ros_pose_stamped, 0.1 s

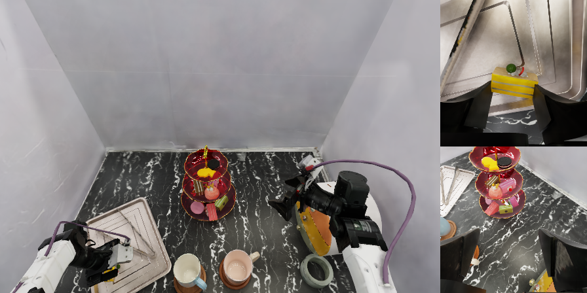R 315 -215 295, 66 71 -24, 74 -68 0, 93. L 174 349 28, 11 -36 -93, -97 -25 -2, 57. Camera -52 -33 857, 70 0 -71, 0 -100 0
right_pose: {position: {x: 0.3153, y: -0.2153, z: 0.2947}, orientation: {x: -0.722, y: -0.316, z: -0.563, w: 0.248}}
right_gripper: {position: 0.0932}
left_pose: {position: {x: 0.1741, y: 0.3492, z: 0.0280}, orientation: {x: 0.776, y: -0.602, z: 0.156, w: 0.108}}
left_gripper: {position: 0.0573}

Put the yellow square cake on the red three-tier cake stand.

right_pose: {position: {x: 0.3155, y: -0.2152, z: 0.2948}, orientation: {x: -0.722, y: -0.316, z: -0.563, w: 0.248}}
right_gripper: {position: 0.0937}
left_pose: {position: {x: 0.1716, y: 0.3479, z: 0.0279}, orientation: {x: 0.775, y: -0.604, z: 0.148, w: 0.112}}
left_gripper: {position: 0.0164}
